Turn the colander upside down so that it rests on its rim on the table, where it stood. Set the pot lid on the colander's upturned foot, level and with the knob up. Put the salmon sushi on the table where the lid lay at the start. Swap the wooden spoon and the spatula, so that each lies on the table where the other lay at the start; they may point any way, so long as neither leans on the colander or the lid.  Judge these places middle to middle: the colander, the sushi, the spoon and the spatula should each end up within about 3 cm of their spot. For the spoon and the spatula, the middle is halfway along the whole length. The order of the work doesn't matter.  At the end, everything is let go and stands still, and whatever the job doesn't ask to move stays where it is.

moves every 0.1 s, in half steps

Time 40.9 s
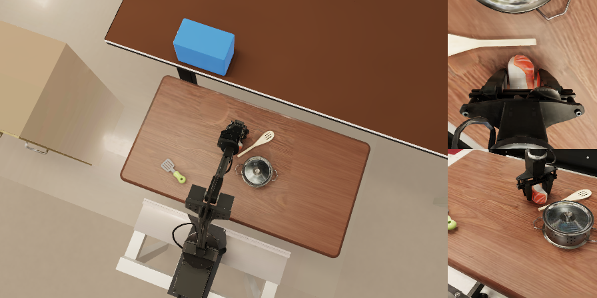C578 R510765310499600502415500448036

R501502494500500500490
R500500497500500500490
R502500499500500500490
R500500500500500500491
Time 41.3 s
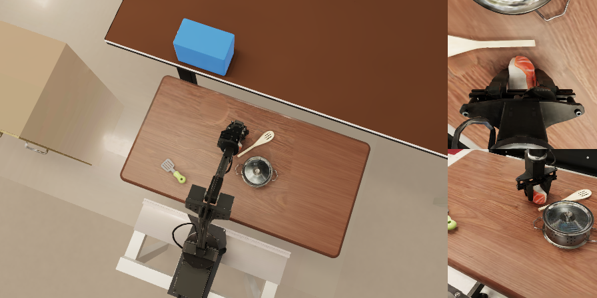C578 R510766310499600502415500448029

R500500500500500500495
R500500500500500500495
R503500500500500500495
R500500500500500500505
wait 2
R501482504
R502464506503500498500
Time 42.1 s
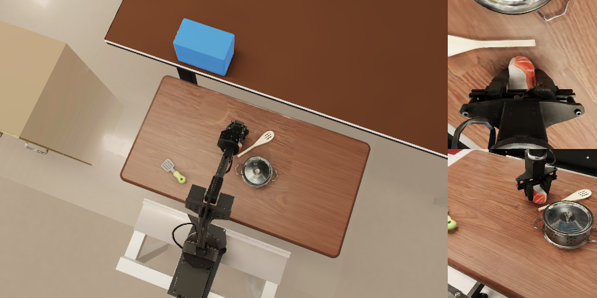C578 R510765310499600501415500448029

R484452516503496498500
R466448521502492499500
R428460541502480499500
R400482553498474501500
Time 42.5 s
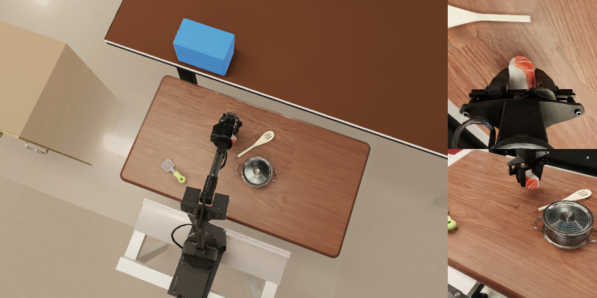C578 R502757316499600503420501440029

R382498561497468500500
R374506564497468500500
R392514552497472500500
R414516541497474500500
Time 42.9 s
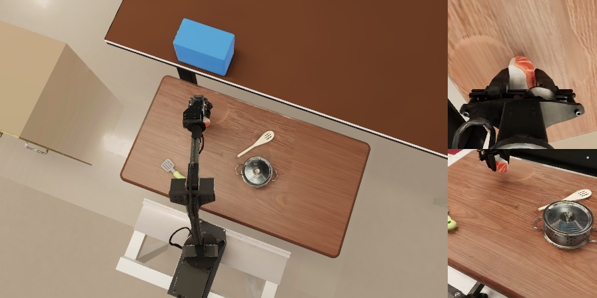C578 R481757328499600503434502425029

R448526527500484500500
R471532518503492500500
R490536502497498500500
R497534495
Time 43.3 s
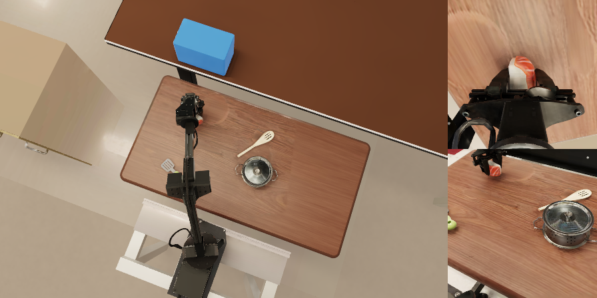C578 R477762330499600502437501422029

R498522497
R495514496
R497508500498498501517
R497506500497498500517
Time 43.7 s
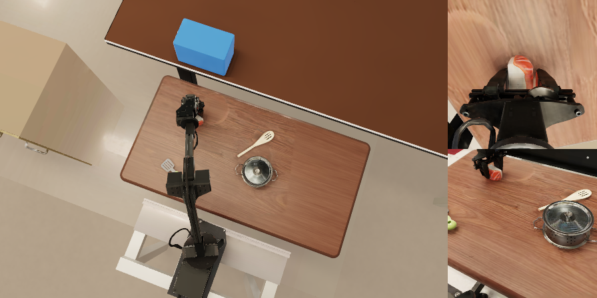C578 R477765330499600502437501422039

R496504498498500501512
R496502498
R496500498
R498500501
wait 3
R500482503
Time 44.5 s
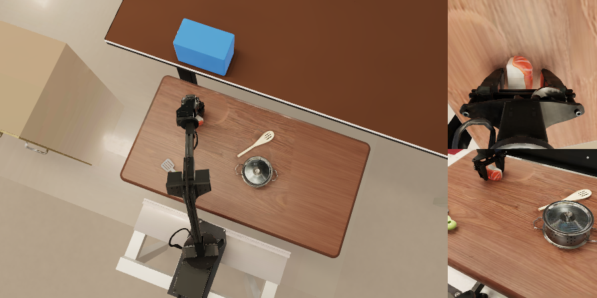C578 R477765330499600501437500422045

R499462506503500498500
R501446502
R507436495
R509434471502500499500
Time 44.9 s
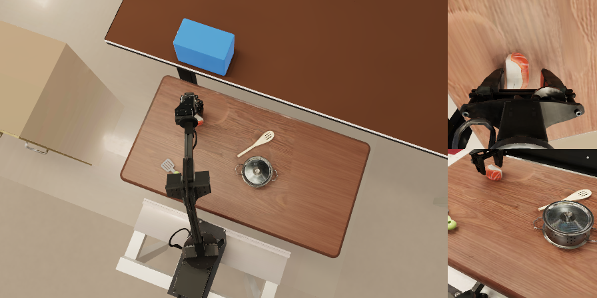C578 R476759329498600500438499422045

R513438449500500497500
R512442430500500497506
R511442426504500499506
R510454444506500498500
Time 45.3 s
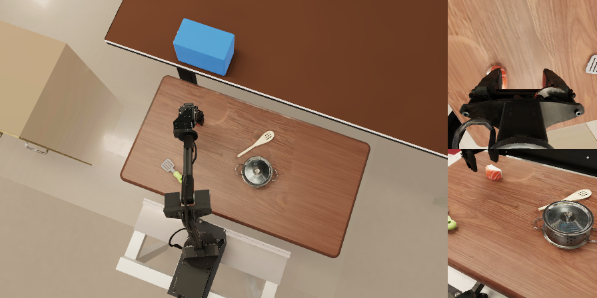C578 R477750317498600498438498422051

R508464463
R506480484
R505490494
R504494499
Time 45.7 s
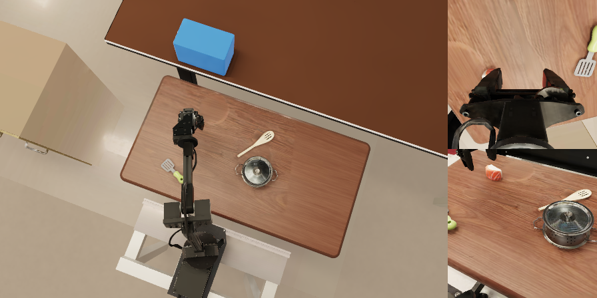C578 R477747313498600499438498422051

R504496499
R506494501
R504492502
R503496500
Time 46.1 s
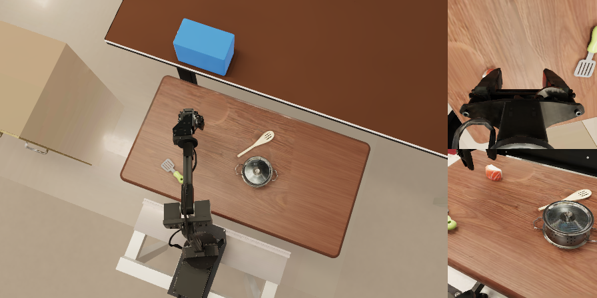C578 R478746313499600500438499422051

R503496500
hold
hold
hold
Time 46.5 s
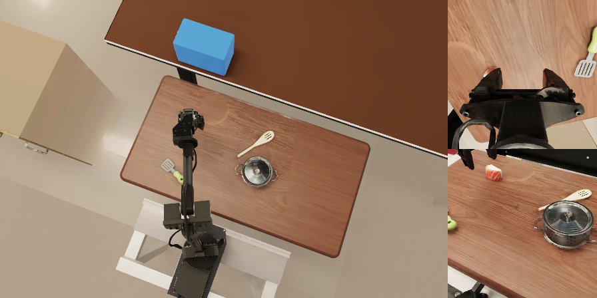C578 R478746313499600500438500422051

hold
hold
hold
hold
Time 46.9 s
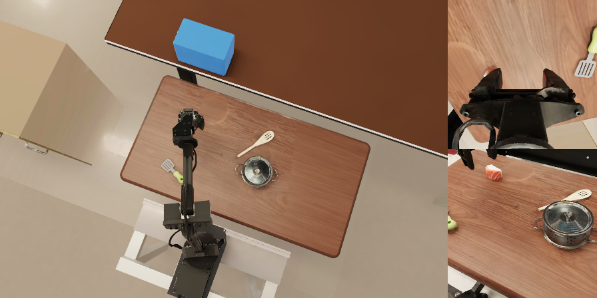C578 R478746313499600500438500422051

hold
hold
hold
hold
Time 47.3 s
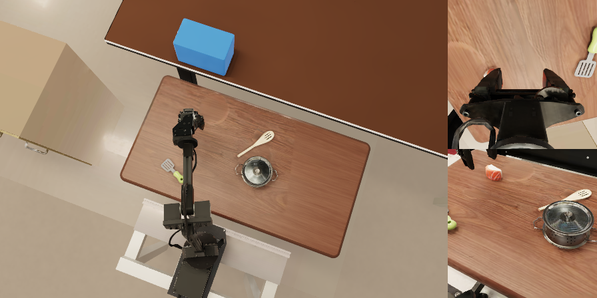C578 R478746313499600500438500422051

done
